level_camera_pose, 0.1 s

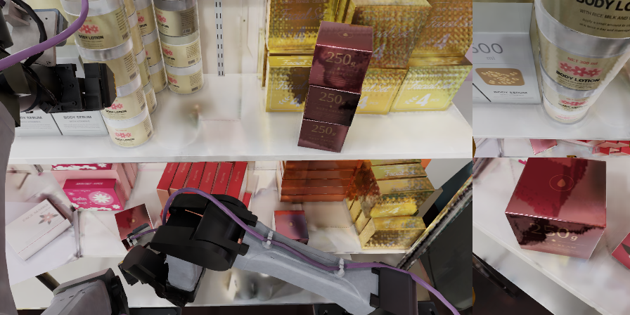R -236 801 398, -48 53 70, 82 -1 58, 93. L -254 299 419, -2 58 82, 100 -2 4, 93. Camera 498, 0 74 67, 100 0 0
R441700350452553570582499558093 L436575355498558582600498504093

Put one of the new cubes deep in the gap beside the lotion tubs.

R440699351451552570582499557093 L436575355498557582600498504093
